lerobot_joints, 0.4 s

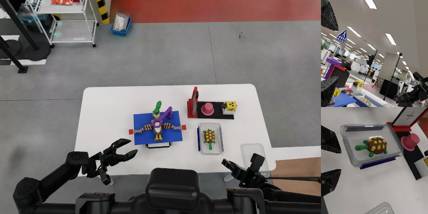R joints -21 -111 89 -145 -106 -27 -13, 258 -335 102, 61 19 -77, -25 -87 -42, 33. L joints -22 78 -62 -102 -34 -44 45, 331 149 229, 40 -90 17, -28 -30 -91, 85. Camera 1 41 1280, 45 -2 -89, -3 -100 1
{"right_j1.pos": -21.3, "right_j2.pos": -111.1, "right_j3.pos": 88.5, "right_j4.pos": -144.7, "right_j5.pos": -106.2, "right_j6.pos": -27.3, "right_j7.pos": -12.9, "right_grip.pos": 35, "left_j1.pos": -22.1, "left_j2.pos": 77.6, "left_j3.pos": -61.5, "left_j4.pos": -101.7, "left_j5.pos": -34.5, "left_j6.pos": -44.0, "left_j7.pos": 45.3, "left_grip.pos": 90}

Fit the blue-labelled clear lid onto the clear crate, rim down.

{"right_j1.pos": -15.3, "right_j2.pos": -103.3, "right_j3.pos": 109.5, "right_j4.pos": -135.6, "right_j5.pos": -107.2, "right_j6.pos": -56.3, "right_j7.pos": 12.4, "right_grip.pos": 36, "left_j1.pos": -22.1, "left_j2.pos": 77.6, "left_j3.pos": -61.5, "left_j4.pos": -101.7, "left_j5.pos": -34.5, "left_j6.pos": -44.0, "left_j7.pos": 45.3, "left_grip.pos": 89}
